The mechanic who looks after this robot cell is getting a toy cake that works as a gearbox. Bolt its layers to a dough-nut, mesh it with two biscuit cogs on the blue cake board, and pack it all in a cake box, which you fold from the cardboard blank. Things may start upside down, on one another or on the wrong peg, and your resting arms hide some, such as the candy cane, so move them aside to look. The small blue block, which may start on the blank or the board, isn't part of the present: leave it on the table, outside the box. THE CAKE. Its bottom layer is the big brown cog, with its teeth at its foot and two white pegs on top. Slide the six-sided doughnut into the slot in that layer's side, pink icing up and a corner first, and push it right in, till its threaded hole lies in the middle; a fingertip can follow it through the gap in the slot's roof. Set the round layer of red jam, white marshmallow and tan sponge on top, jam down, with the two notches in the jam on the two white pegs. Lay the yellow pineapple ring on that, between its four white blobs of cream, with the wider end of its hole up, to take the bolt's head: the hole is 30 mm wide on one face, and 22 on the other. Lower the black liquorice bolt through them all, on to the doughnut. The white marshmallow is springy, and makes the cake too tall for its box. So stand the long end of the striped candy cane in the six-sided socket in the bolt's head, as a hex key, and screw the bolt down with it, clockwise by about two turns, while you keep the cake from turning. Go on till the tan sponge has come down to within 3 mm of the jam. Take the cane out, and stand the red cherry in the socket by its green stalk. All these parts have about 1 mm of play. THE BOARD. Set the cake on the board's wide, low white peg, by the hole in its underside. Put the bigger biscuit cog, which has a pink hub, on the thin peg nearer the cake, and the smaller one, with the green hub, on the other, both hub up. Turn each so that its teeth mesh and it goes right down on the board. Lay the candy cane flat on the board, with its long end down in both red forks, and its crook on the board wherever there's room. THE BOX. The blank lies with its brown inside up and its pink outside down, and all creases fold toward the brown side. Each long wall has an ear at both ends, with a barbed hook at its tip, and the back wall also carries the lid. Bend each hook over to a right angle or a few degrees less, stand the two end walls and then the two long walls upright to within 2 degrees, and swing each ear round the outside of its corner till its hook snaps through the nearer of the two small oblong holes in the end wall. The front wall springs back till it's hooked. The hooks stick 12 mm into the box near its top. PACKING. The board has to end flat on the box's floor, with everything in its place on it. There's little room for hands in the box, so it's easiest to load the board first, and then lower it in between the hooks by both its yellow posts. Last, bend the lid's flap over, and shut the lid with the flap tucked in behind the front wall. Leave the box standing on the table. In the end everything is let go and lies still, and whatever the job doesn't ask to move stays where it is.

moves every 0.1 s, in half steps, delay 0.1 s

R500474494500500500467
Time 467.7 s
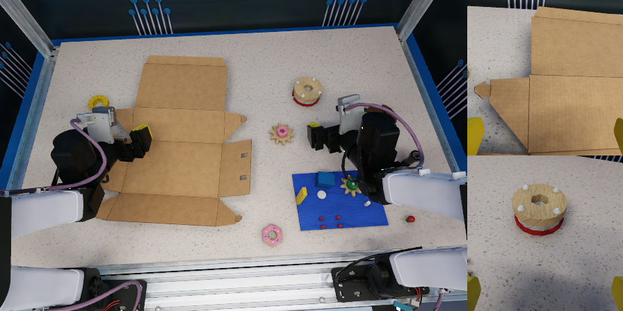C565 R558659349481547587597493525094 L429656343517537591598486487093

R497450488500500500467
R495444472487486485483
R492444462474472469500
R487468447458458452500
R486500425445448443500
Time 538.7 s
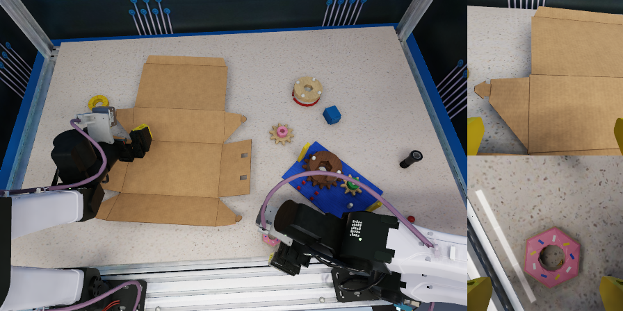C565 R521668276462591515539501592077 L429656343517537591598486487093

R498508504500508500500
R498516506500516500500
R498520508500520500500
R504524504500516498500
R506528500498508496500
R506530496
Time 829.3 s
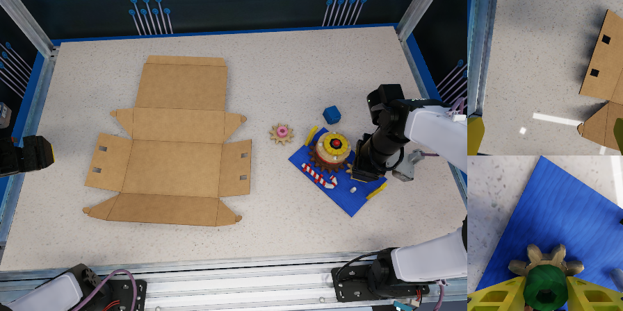C565 R574671319500600500471500404028 L392630306491594533597501524093

R500450498
R500458498
R500466498
R500470498
R500470502
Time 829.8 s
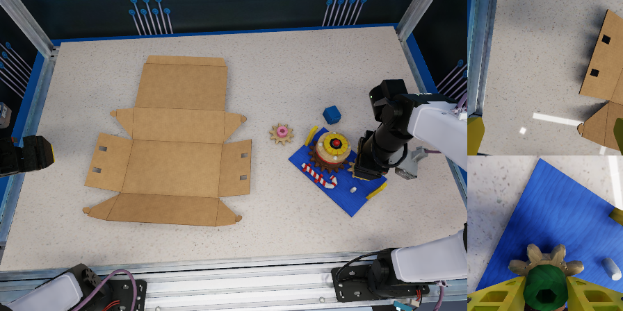C565 R574668319500600499471499404028 L392630306491594533597501524093

R500470502
R500470502
R500470502
R500450496502490500500
R498436492502480500500
R495448486500452500500
R495468480496426498500
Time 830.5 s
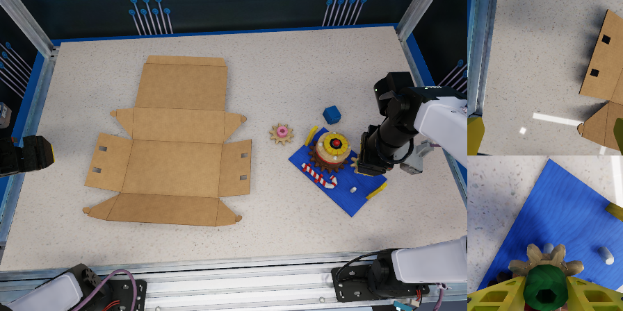C565 R574661320500600502476502403028 L392630306491594533597501524093

R493486476494406498500
R493490478496394498500
R491488482500390500500
R491490480500386500500
R489494479498386500500
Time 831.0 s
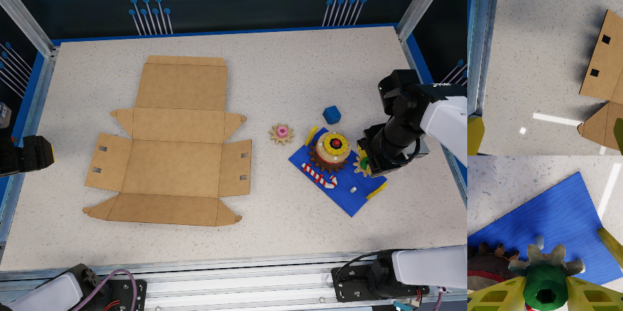C565 R574658317500600501529501404028 L392630306491594533597501524093

R487498475496384498500
R485502473496384498500
R485504471496382498500
R486504471496384500500
R489504473496384500500
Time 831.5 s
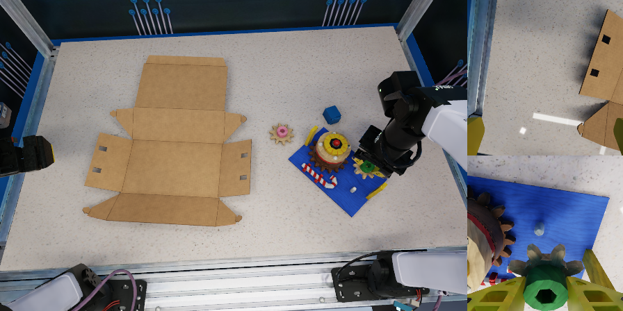C565 R573657315500600501582501443028 L392630306491594533597501524093

R487506473498384500500
R487506473498382500500
R485506473498382500500
R487506475498382500500
R487508475498382498500
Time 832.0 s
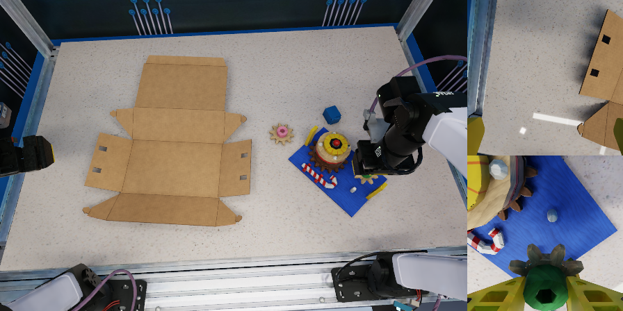C565 R572657311500600500600500507028 L392630306491594533597501524093

R487510475498382500500
R487510477498382500500
R489510479498384500500
R487512481498402500500
R487516481498418500500
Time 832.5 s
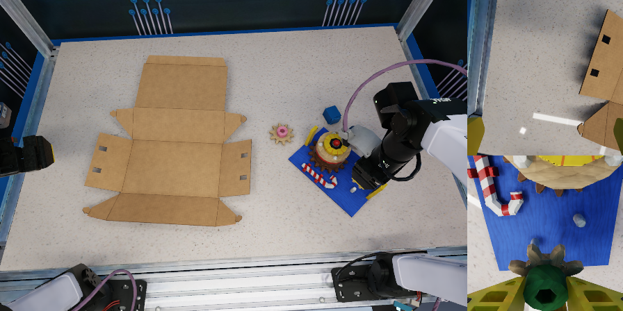C565 R571657308500600500574500567028 L392630306491594533597501524093

R489520485498446500500
R491524488500466500500
R492526494502482500500
R490526501504488500500
R490520506506492500500
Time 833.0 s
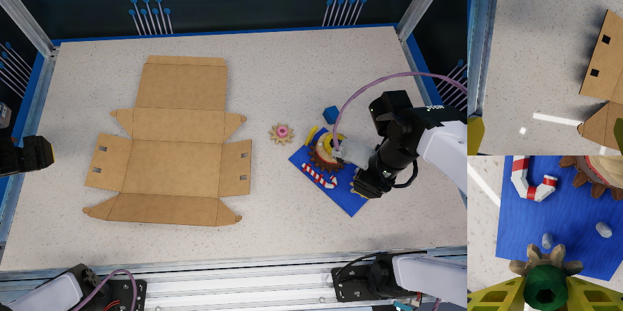C565 R571661305500600496554503584028 L392630306491594533597501524093

R493514510506494502500
R493510510506494502500
R492510508506494500500
R492510506504496500500
R494510504
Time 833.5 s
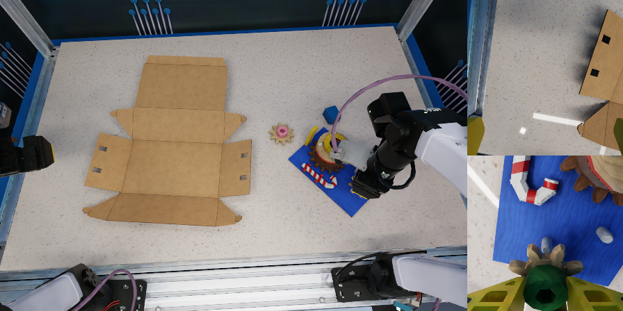C565 R571661305500600497552502585028 L392630306491594533597501524093

R494510504
R494510504
R494510504
R494510504
R494510504
R494508502
R494504502
R498502502
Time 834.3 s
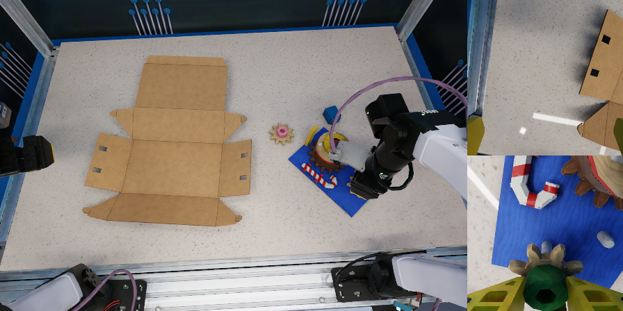C565 R570662305500600498552502586028 L392630306491594533597501524093

hold
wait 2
R500508502
R500516502502496500500
R498522502
R498524502502494498500
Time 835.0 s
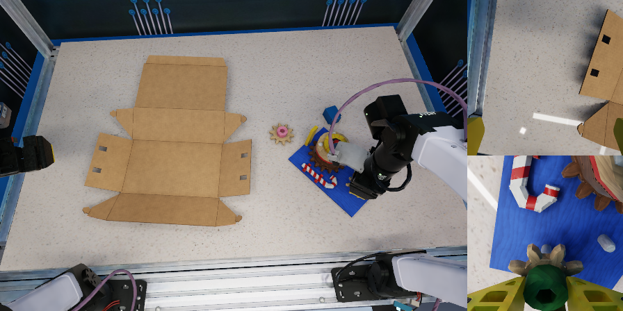C565 R570664305500600499551501586028 L392630306491594533597501524093

R498516504
R498510506
R500504506
R500504504
R500504502
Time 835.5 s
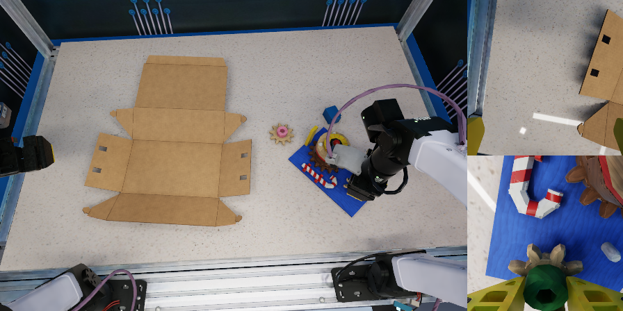C565 R569666306499600500549500587028 L392630306491594533597501524093

R502504500
R502504500
R502504500
hold
R502504500
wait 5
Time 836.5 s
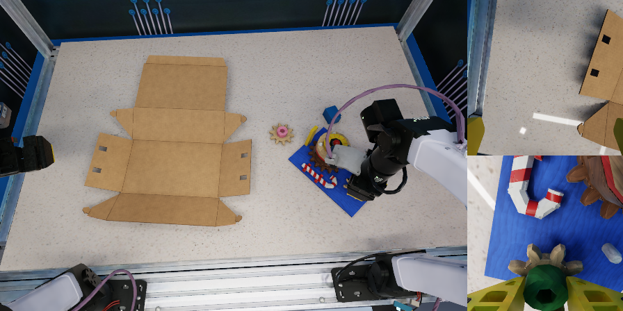C565 R569666306500600500549500587028 L392630306491594533597501524093

hold
R500504500
R500508500
R500512500
R500512500
R500508500
R498504500
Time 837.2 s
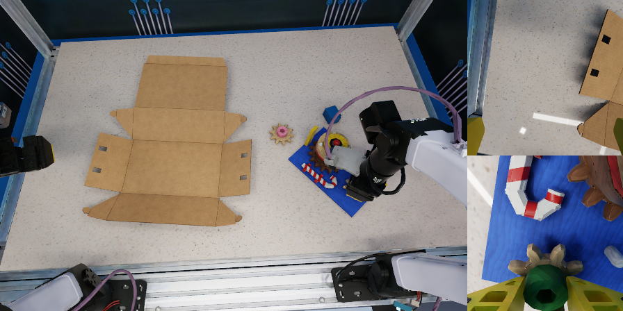C565 R570668306500600499549500587028 L392630306491594533597501524093

hold
hold
hold
R500508498
R500514498
R500516500
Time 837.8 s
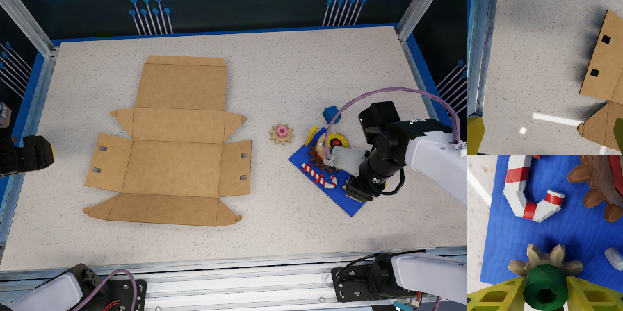C565 R570668306500600500549500587028 L392630306491594533597501524093

R498518502
R498518502
R498516502
R498510502
R498506500
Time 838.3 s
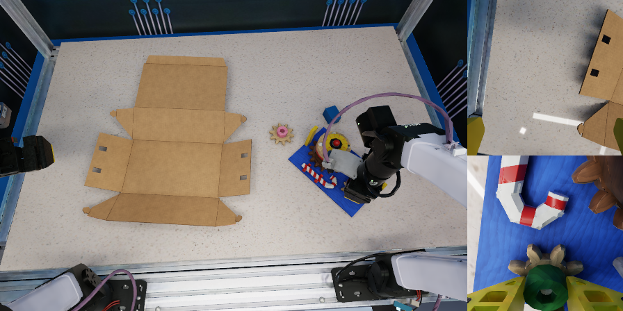C565 R570672306500600499549500587028 L392630306491594533597501524093

R498506500
R498506500
R498506500
R498506498
R498506498
R500506498
R498504498498502502528
R498506498498502502528
R498502498500502502517
R500500500
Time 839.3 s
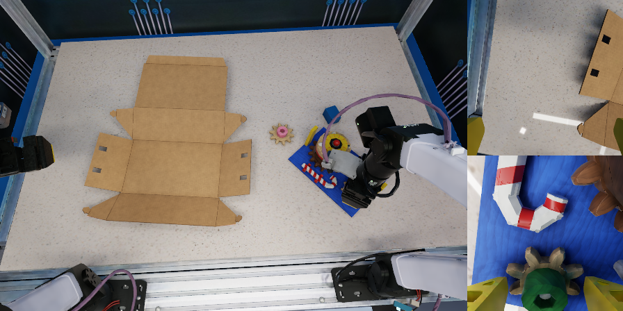C565 R570672306500600499549500587054 L392630306491594533597501524093

hold
R500496502
R500496500
R500496500
R500496500
R500496500
R500496500
R500496500
R500496500
R500496500
R500496500
R500496500
R498496500
R498496500
R498496500
R500496500
R500496500
hold
R498496500
R498496500
R498496500
R500496500
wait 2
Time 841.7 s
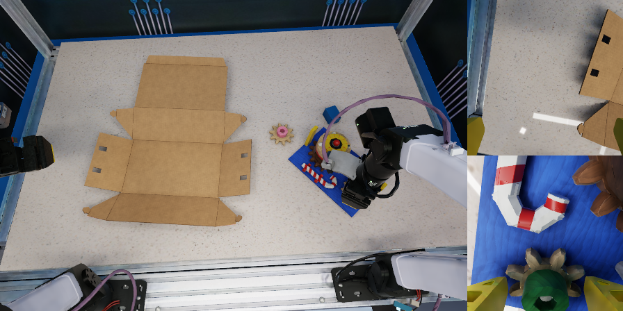C565 R570673306500600500549500587055 L392630306491594533597501524093

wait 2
R498470500
R498442498
R498418500
R500406500
R502400492494500498500
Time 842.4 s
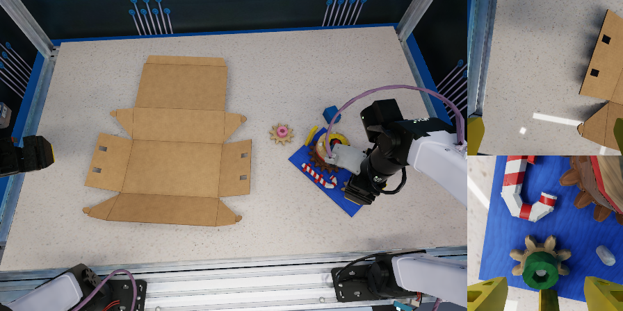C565 R570666307500600502549498587055 L392630306491594533597501524093

R501396482490500499500
R480402503492506500500
R459412522496514504500
R427438552500524508500
R406466575501532510500
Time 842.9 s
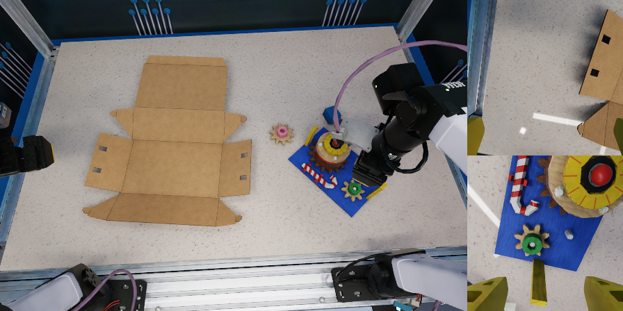C565 R567646311499600507550494586055 L392630306491594533597501524093

R392488592503540514500
R387494604507544516500
R384502616513546521500
R380510626515546525500
R384526624515546527500
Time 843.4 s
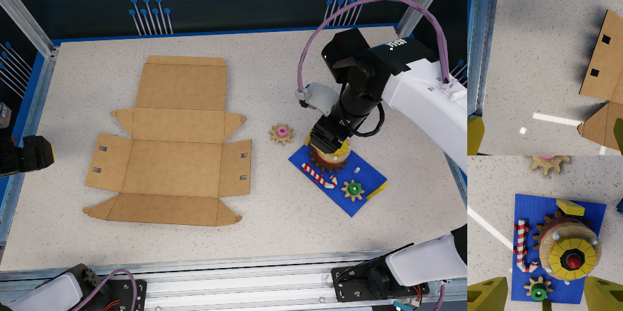C565 R546642329495599510567496575055 L392630306491594533597501524093

R388536620515544527500
R415568592513532521500
R436592571513520515500
R458594548511512511500
R472590533506506508500
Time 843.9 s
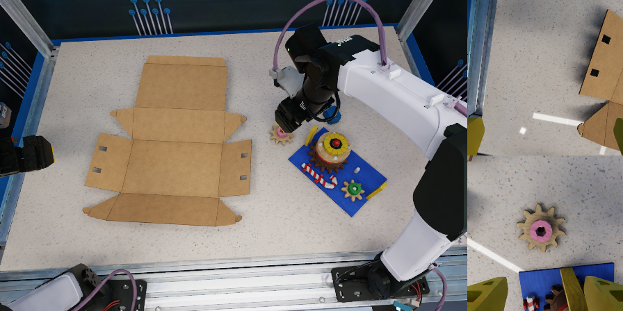C565 R532650343488598517580499560055 L392630306491594533597501524093

R475568529506504508500
R475552529506502508500
R477546523506500506500
R481548519504500504500
R483544515
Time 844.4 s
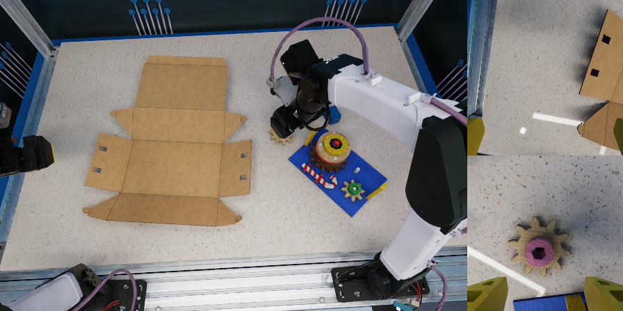C565 R531661346487597519581499558055 L392630306491594533597501524093

R485536513
R485528513
R485524511
R486524509
R486524509
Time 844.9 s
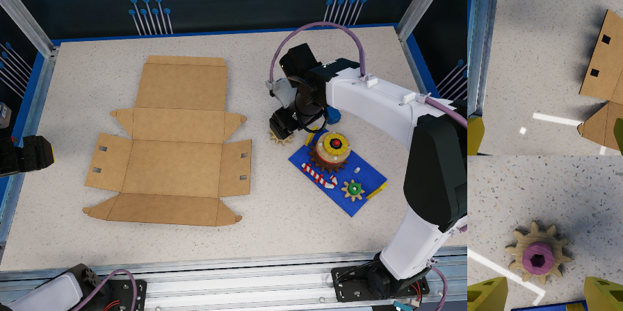C565 R530663346487597520582499558055 L392630306491594533597501524093

R486524509
R486524509
R486524509
R486524509
R488520507
R492512504
R496504502
hold
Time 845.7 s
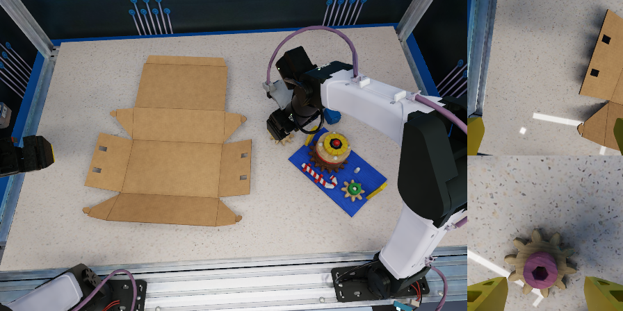C565 R529666347486597520581499558055 L392630306491594533597501524093

hold
hold
hold
R498512496
R496518494
R494522494
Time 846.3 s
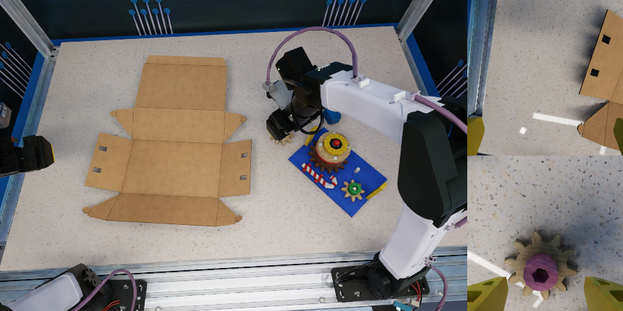C565 R529666347486597521582499558055 L392630306491594533597501524093

R494516498
R496514502
R498514504
R500516504
R500520502
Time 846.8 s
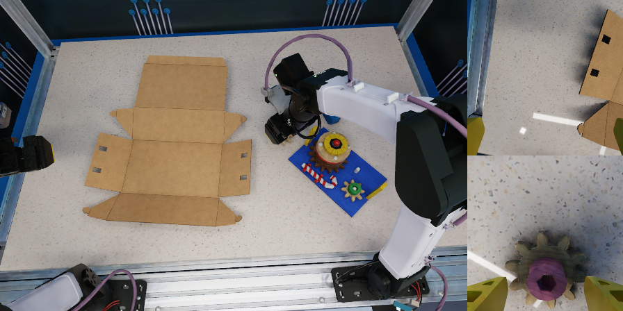C565 R528670346486597520581500558055 L392630306491594533597501524093

R500514504
R500508502
R498502504
hold
hold
